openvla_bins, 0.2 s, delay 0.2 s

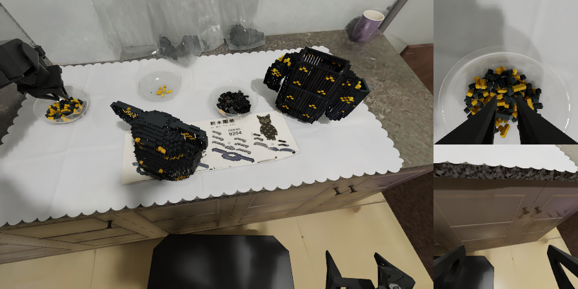R 308 256 435, 13 -47 87, 98 -4 -17, 99. L -482 -149 597, -9 32 94, 94 -27 19, 23. Base. Camera 502, 1 -50 -87

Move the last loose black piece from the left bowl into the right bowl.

128 128 128 128 128 128 252 127 128 129 128 128 128 60 128 128 128
